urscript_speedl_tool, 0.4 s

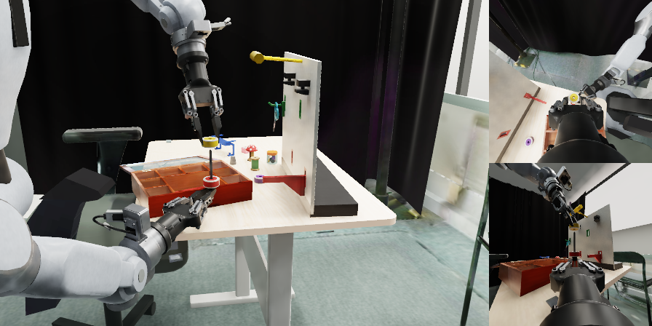R -76 342 884, 51 -20 84, 85 0 -52, 16. L -75 224 886, 21 87 -44, -90 0 -43, 35. Camera 406, 0 30 95, 100 0 0

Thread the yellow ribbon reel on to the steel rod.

speedl(in_tool([0.000, 0.000, 0.000, 0.00, 0.00, 0.00]), a=5) # right
rq_move(255) # right
speedl(in_tool([-0.006, 0.001, 0.008, 0.00, 0.00, 0.00]), a=5) # left
rq_move(197) # left
